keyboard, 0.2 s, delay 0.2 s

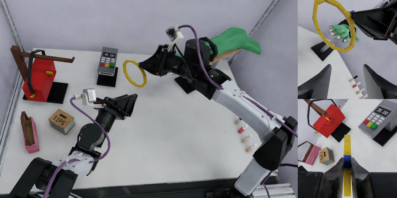R 85 542 546, -79 25 56, 60 44 67, 12. L 40 605 444, 33 -32 89, 45 -77 -44, 54. Camera 859, 15 80 58, 98 -18 0

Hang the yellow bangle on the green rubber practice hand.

R> d1 f5 i3 q1 l7 x12 L> a2 f4 w8 i2 e2 j8 z9
